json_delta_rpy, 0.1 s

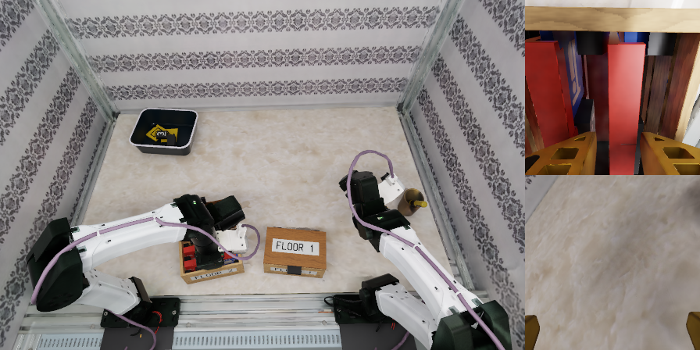R 278 -306 134, 73 -27 -62, -62 -63 -47, 90. L 123 111 81, 0 -1 -100, -98 -21 0, 25. Camera -167 -41 893, 56 2 -83, -1 -100 -3

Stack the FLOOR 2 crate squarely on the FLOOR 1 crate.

{"left": {"position": {"x": -4.7, "y": 3.3, "z": 11.0}, "rotation": {"roll": -0.1, "pitch": 0.4, "yaw": 0.3}, "grip": 0.26}}
